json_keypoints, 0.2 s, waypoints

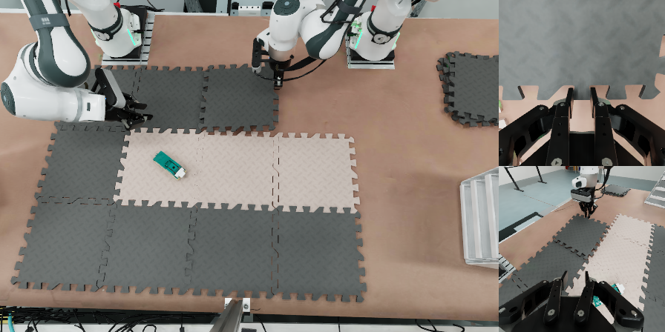R 416 -296 215, -34 55 -76, 86 52 -1, 42. L 212 128 71, 3 0 -100, -100 3 -3, 25. Camera 872 45 1041, -32 -2 -95, -2 100 -1
{"right": {"points": [457.1, -362.2, 306.1, 389.7, -312.0, 215.0, 442.7, -279.9, 214.5]}, "left": {"points": [208.7, 127.8, 191.1, 189.6, 129.0, 70.5, 234.5, 127.6, 71.7]}}

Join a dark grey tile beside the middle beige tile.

{"right": {"points": [456.9, -362.2, 306.3, 389.4, -312.0, 215.2, 442.6, -279.8, 214.8]}, "left": {"points": [203.7, 128.5, 191.3, 197.0, 129.4, 71.0, 217.2, 128.6, 71.6]}}
